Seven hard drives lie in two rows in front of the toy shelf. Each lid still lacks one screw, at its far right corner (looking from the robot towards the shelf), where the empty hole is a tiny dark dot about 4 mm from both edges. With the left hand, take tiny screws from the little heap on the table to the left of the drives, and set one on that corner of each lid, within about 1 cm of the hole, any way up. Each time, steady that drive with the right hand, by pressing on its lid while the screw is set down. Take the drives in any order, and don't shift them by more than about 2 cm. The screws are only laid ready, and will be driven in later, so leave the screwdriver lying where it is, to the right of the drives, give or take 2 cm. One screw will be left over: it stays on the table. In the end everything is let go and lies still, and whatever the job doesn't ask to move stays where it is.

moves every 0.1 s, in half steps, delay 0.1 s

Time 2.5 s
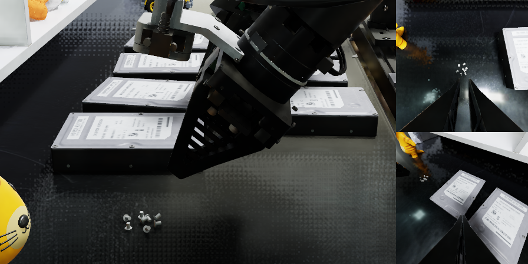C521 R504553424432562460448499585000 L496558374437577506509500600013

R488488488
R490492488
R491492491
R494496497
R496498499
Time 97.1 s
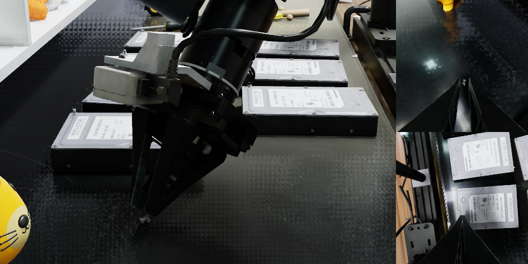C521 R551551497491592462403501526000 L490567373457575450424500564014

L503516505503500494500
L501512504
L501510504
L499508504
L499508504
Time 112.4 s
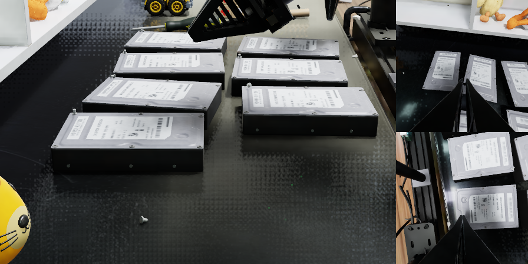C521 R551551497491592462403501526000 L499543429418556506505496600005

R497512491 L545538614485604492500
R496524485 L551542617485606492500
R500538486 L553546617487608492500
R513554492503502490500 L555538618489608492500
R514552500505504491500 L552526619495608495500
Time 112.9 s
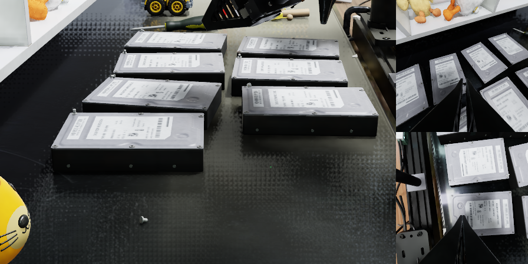C521 R548553494487591460403498525000 L503546451434558548560501580005

R516546504505504493500 L547508627500608498500
R513536506505502495500 L547502629504606501500
R513532506505502495500 L549502629506606501500
R511528506505500495500 L553504632508606499500
R513530506505500495500 L560506637508608499500
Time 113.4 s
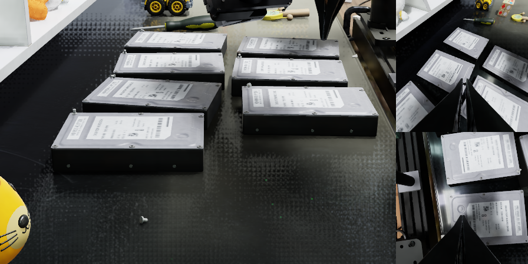C521 R548558494488591460404499526000 L508548476473562574594501533005

R511526506505500495500 L564516635510602500500
R513522506505500495500 L563522629512596500500
R511518506505500495500 L555528602512578498500
R511518506505500495500 L547528576512562498500
R511516506505500497500 L536518540511540496500
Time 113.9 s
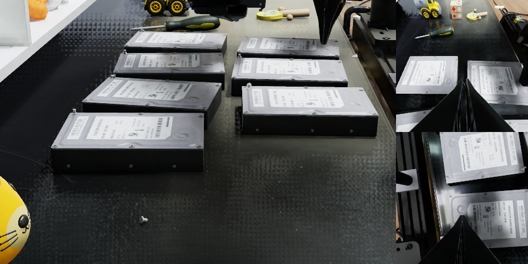C521 R548559494489591460404500526000 L515553501516561577598501480005

R511516506 L528510518509526495500
R509512505 L524506504507516493500
R507510505 L520508501505514493500
R507510505 L520510501503512490500
R507510505 L520510501502510490500
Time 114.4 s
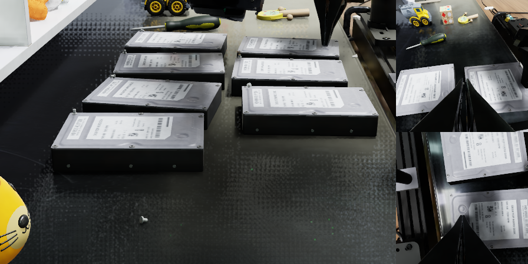C521 R549560494489591461404500526000 L517553505523559577595503470005

R507510505 L516510498501508492500
R507510505 L510504500503506494500
R507510505 L506502501
R505510505
R507510505
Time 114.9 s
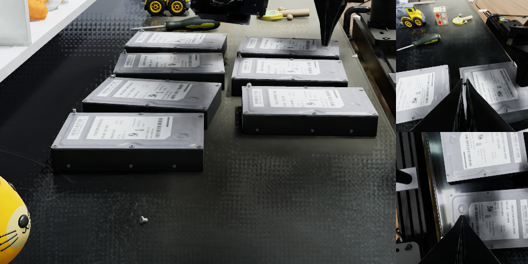C521 R549560494489591461404500526000 L519555505528557577594500465005

R507510505
R507510505
R507510505 L502502516
R507510505 L505506535
R507510505 L511514548
R507510505 L512522552498496502500
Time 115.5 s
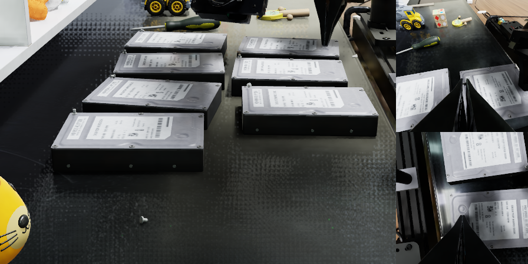C521 R549560494489591461404500526000 L520555508529556577593501464005

R507510505 L505530533496494499500
R507510505 L499532518494492499500
R507510505 L493528505492492497500
R507510505 L493522503494492499500
R507510505 L495512503496494499500
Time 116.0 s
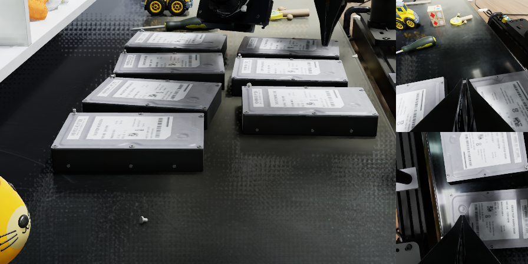C521 R549560494489591461404500526000 L522560514530557577593501464005

R507510505 L496508501496494499500
R507510505 L498506502
R507510505 L498506502
R507510505 L498506502
R507510505 L498506502
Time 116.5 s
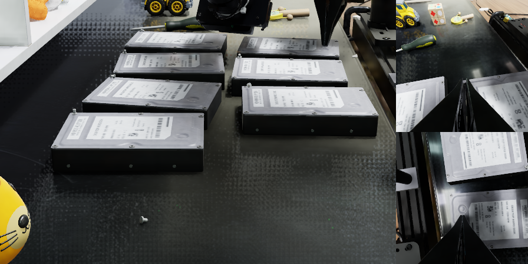C521 R549560494489591461404500526000 L521560514529557577593500464005

R507510505 L498506502
R507510505
R507510505
R507510505
R505510505
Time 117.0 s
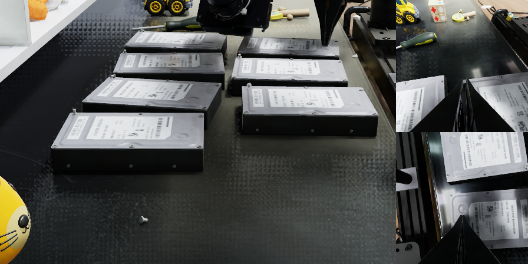C521 R549560494489591461404500526000 L521561514528558576594499466005

R507510505
R507510505
R507510505 L502498500502502500519
R507510505 L500498500502502500519
R507510505 L502498500500502500510
R507510505
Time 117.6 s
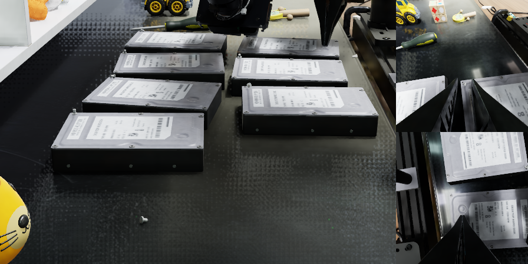C521 R549560494489591461404500526000 L521561514528558577594500466023

R507510505 L500482502504500503500
R507510505 L498466502507500505500
R498498502499500506500 L495450505511500508500
R490486497496500516500 L493434509515500510500
R502462512499500504500 L491406493513500510540
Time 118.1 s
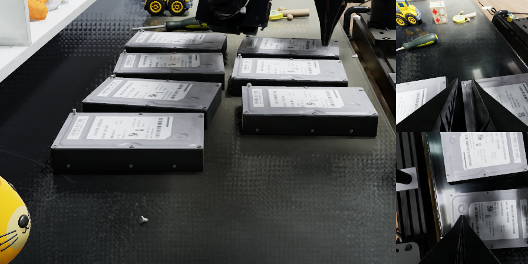C521 R549560494488591460404498526000 L521560515527557577594501466023

R516442529506500489500 L492384474511500508540
R502414525503498494500 L480384444511502508540
R476396509495496509500 L468396420513502510530
R475400502492494513540 L466424420513502510518
R480408501492494513540 L479446428511504510500
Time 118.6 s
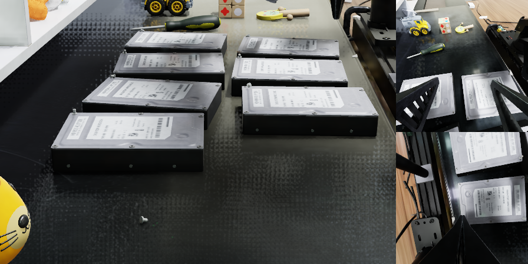C521 R553550500495594465404505529008 L517545506526556578595502468089

R482434497492494513540 L499472451507506505500
R485458494492494511540 L509486471506506503500
R489474494495496507540 L511488481504504503500
R489474494495498507525 L509490483
R489474494495498507509 L509490483
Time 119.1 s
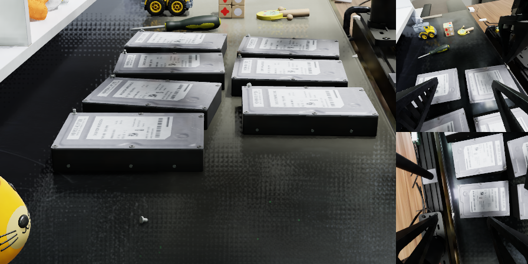C521 R552543501493593464404503527086 L515541501525555580594506466091

R489476494495498507500 L509490483
R491482495495498505500 L504488486
R497490495 L501492492
R498494498 L501498496
hold
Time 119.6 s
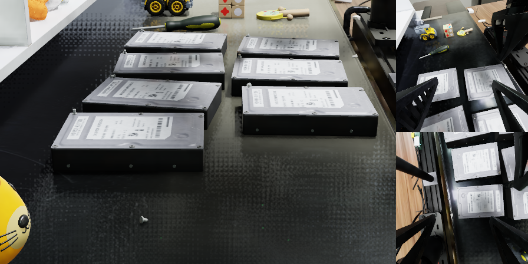C521 R551540500491592463403501526091 L516539499525554580594507466091

hold
hold
hold
hold
hold
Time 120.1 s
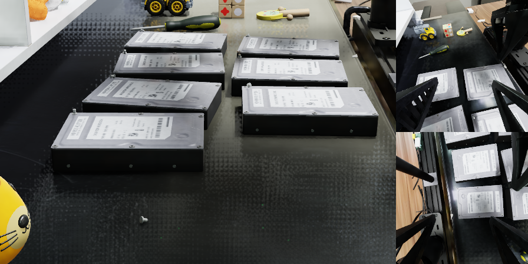C521 R551540500491592462403501526091 L516539499525554580594507466091

hold
hold
hold
hold
hold
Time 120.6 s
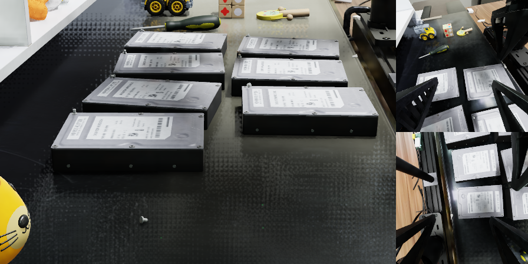C521 R551540500491592462403501526091 L516539499525554580594507466091

hold
hold
hold
hold
hold
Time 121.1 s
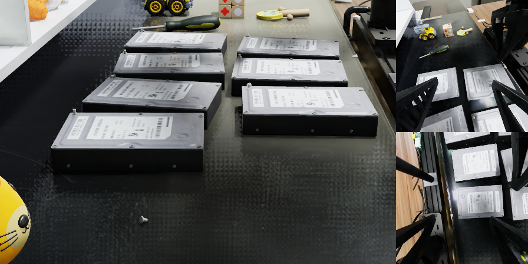C521 R551540500491592462403501526091 L516539499525554580594507466091

done
